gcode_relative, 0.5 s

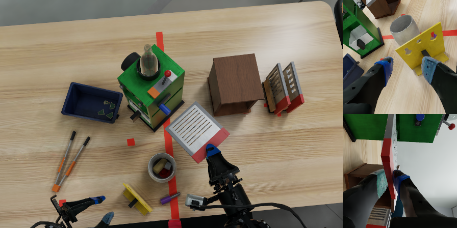R 245 -96 140, 95 30 -9, 8 5 100, 6. L 141 145 115, 48 -82 -31, -83 -32 -45, 37. Camera 149 0 813, 26 -3 -96, -10 -99 0

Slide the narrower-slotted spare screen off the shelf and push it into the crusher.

T1 G91 G1 X18.1 Y13.9 Z-2.5 A-0.3 B-0.1 C-0.8 S0.0
T2 G91 G1 X-4.9 Y-8.7 Z-26.0 A-0.8 B12.4 C10.2 S37.0
